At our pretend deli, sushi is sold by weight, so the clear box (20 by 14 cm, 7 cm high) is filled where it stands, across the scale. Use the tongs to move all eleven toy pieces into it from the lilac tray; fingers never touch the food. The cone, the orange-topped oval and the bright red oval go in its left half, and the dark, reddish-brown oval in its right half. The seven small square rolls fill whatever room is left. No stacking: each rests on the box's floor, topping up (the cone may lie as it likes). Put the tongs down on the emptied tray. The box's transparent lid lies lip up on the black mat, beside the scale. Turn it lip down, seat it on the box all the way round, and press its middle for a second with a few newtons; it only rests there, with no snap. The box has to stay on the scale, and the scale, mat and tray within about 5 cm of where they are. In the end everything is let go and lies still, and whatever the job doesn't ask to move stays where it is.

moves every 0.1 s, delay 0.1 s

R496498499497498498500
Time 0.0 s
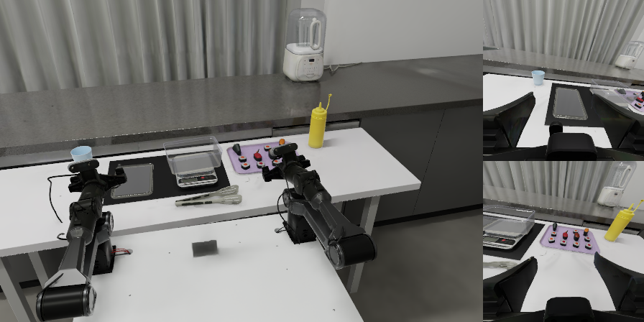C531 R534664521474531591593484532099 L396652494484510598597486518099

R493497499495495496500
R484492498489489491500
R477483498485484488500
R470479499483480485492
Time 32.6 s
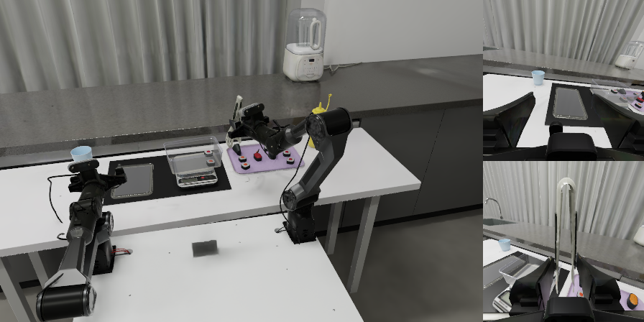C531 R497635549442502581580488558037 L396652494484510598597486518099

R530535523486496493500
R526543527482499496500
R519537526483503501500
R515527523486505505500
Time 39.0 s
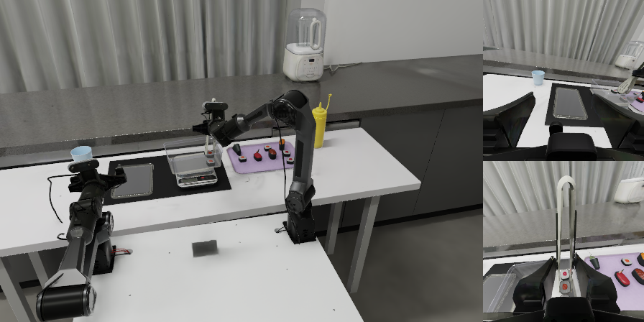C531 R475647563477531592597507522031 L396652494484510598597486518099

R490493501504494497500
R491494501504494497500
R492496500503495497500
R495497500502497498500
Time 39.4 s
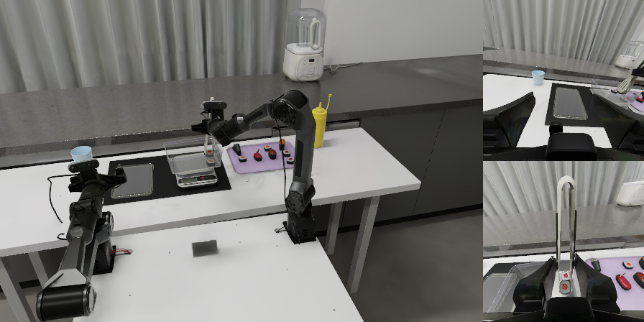C531 R474646563475529592597506525031 L396652494484510598597486518099

R498499500
hold
hold
hold
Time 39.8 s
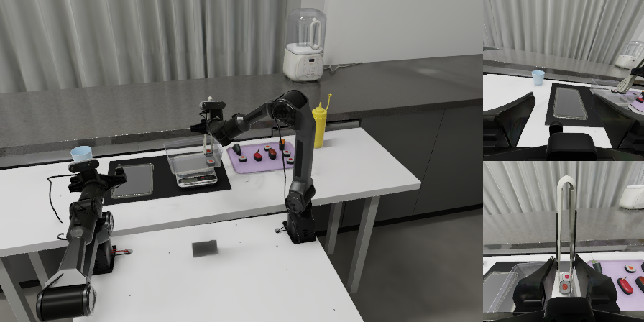C531 R473645563473529592596504527031 L396652494484510598597486518099

hold
R501503502
R502506505499501499500
R500514505498501497500
R497521505497501496500
R496516503498501497500
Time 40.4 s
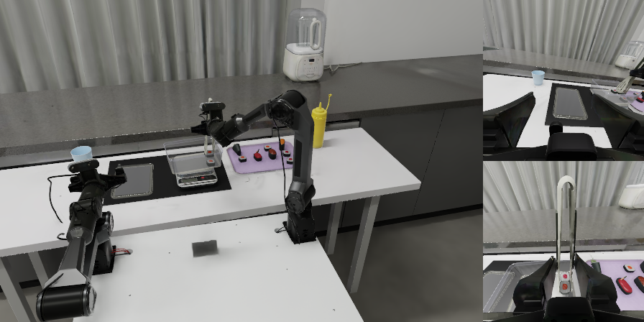C531 R473648564474530592596502526031 L396652494484510598597486518099

R498508501
R500500500500501500514
R501499500500501501505
hold
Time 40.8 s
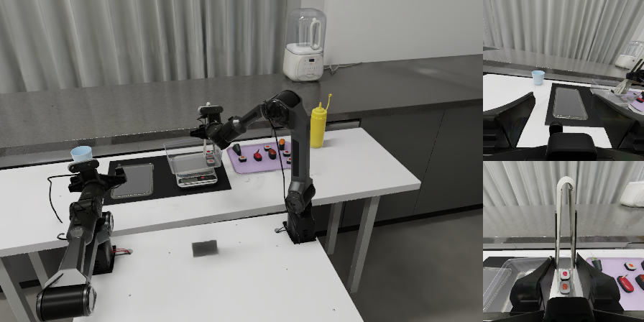C531 R472651565475532591596499526038 L396652494484510598597486518099

hold
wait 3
R502493499501500502500
R504487498502500503500
R509472495504500507500
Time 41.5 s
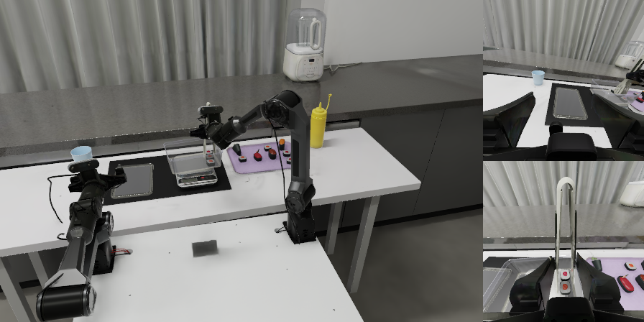C531 R472651565475532591596500526037 L396652494484510598597486518099

R513459493506500509500
R523449491507501511500
R531445491509502512500
R545452491510503510500
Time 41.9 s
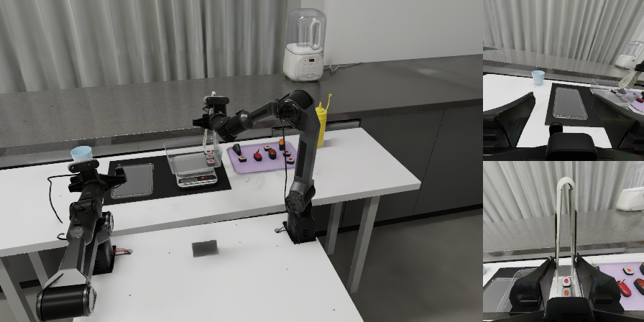C531 R476637563473523593596510526037 L396652494484510598597486518099

R556461492510504508500
R564476492511504505500
R567486492511504502500
R567500493510505499500
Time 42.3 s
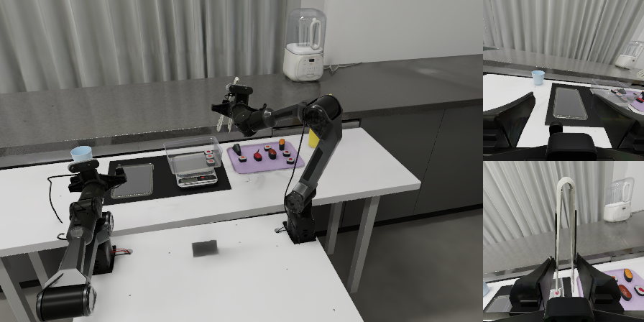C531 R496623560477509597596518521037 L396652494484510598597486518099

R566509494508506496500
R565519497505509494500
R565524500502511493500
R563531505498513493500
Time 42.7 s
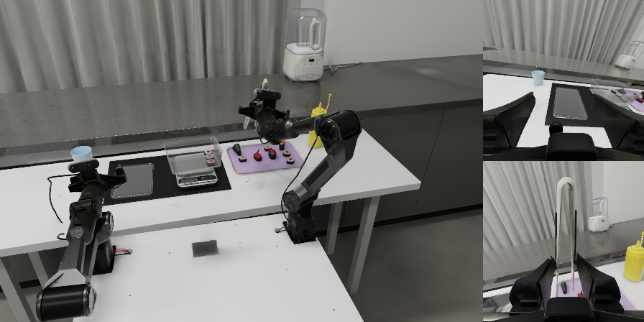C531 R520624559487499599598515513037 L396652494484510598597486518099

R561536508495514493500
R557543513490514494500
R554548517487515495500
R545555521484514496500
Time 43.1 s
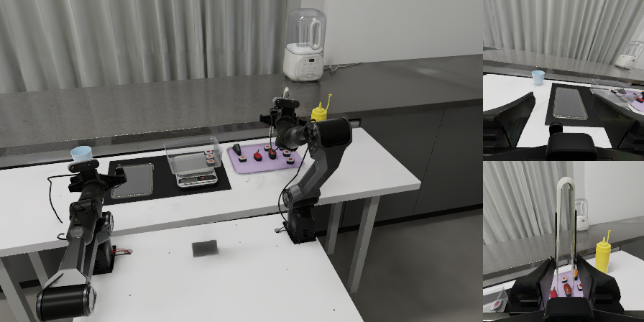C531 R538631560501502600600509499037 L396652494484510598597486518099

R539559522482513497500
R528550517485510498500
R519537513489507499500
R512519509495505500500
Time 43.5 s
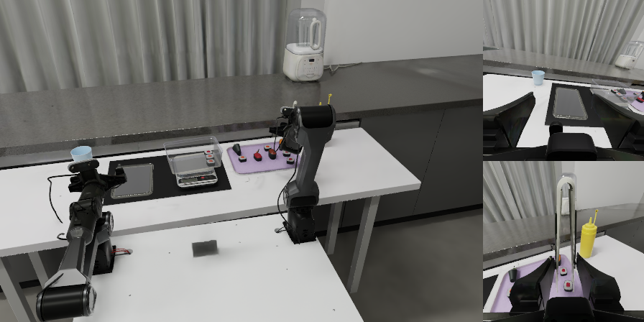C531 R551650565514522597599502486037 L396652494484510598597486518099

R508508506498504500500
R507503503500503501500
R507502503500503501500
R507502502500503501500
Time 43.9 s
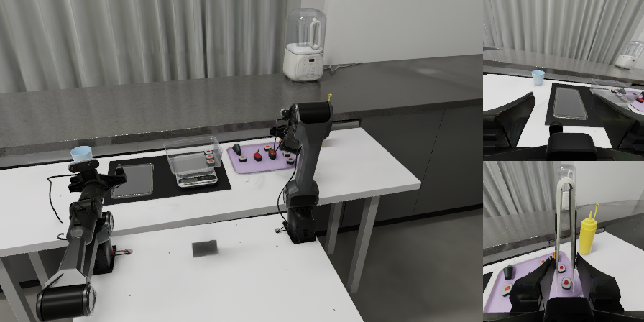C531 R551653567515525596599501485037 L396652494484510598597486518099

R507503502500503501500
R506502501500503501500
R505500501
R503498501
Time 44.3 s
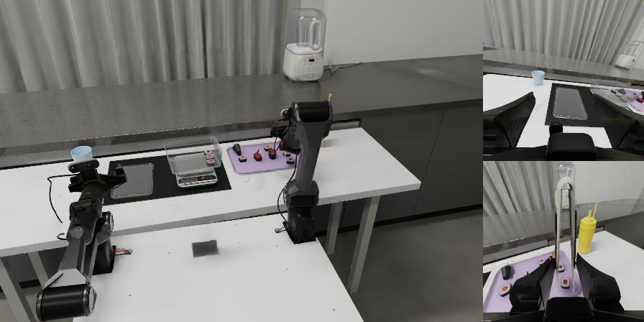C531 R552654567516526595599501484037 L396652494484510598597486518099

R502498501
hold
hold
hold
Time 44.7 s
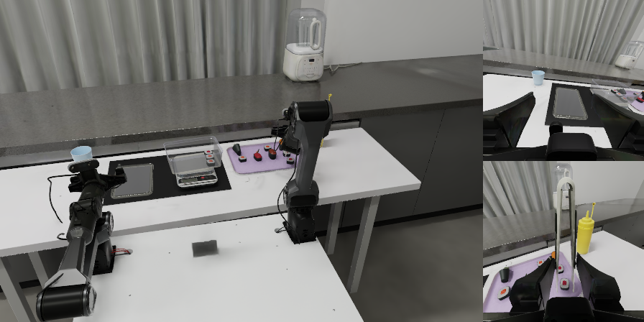C531 R553654567517525595598502482037 L396652494484510598597486518099

hold
R500501504
R501502509
R502504517499501500500
R502506523498501500500
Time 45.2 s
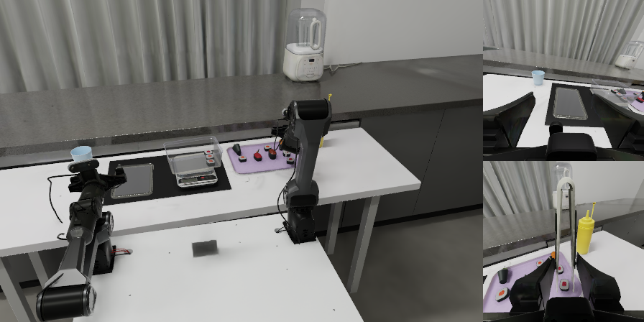C531 R553654568518525595598502481037 L396652494484510598597486518099

R501512522496501499500
R502519517494501499500
R502518510495501500500
R501513505496500500500
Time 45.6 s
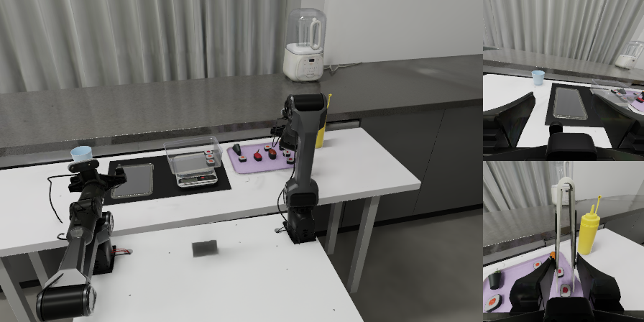C531 R553658575519529594598500481037 L396652494484510598597486518099

R501505502
hold
hold
hold
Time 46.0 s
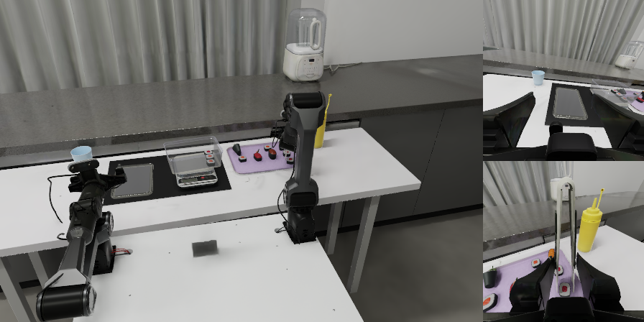C531 R554662577519532593598499480037 L396652494484510598597486518099

hold
hold
R499499499500500500489
R499499499500500500489
R499499499500500500494
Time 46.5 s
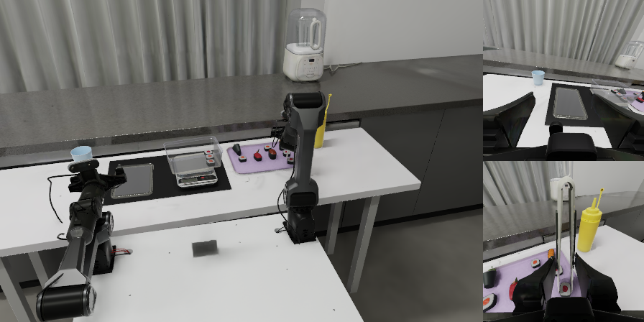C531 R554662577519533593598499480032 L396652494484510598597486518099

R499499499500500500495
R499499499500500500495
R499494498502500500505
R499489496503500500500
